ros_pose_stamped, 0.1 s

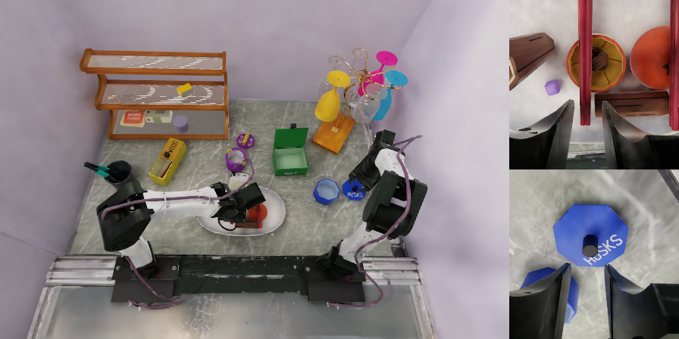R 298 -427 57, 17 -18 -97, -72 -69 0, 33. L 171 30 58, 43 -5 -90, -11 -99 1, 28. Camera -156 5 976, 48 -4 -87, 0 -100 5
right_pose: {position: {x: 0.2975, y: -0.4274, z: 0.0569}, orientation: {x: 0.913, y: -0.388, z: 0.116, w: 0.048}}
right_gripper: {position: 0.0334}
left_pose: {position: {x: 0.1711, y: 0.0305, z: 0.0580}, orientation: {x: 0.974, y: -0.054, z: 0.220, w: 0.016}}
left_gripper: {position: 0.0282}

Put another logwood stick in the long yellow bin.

right_pose: {position: {x: 0.2974, y: -0.4273, z: 0.0569}, orientation: {x: 0.913, y: -0.388, z: 0.115, w: 0.048}}
right_gripper: {position: 0.0338}
left_pose: {position: {x: 0.1693, y: 0.0325, z: 0.0531}, orientation: {x: 0.975, y: -0.058, z: 0.214, w: 0.018}}
left_gripper: {position: 0.0285}
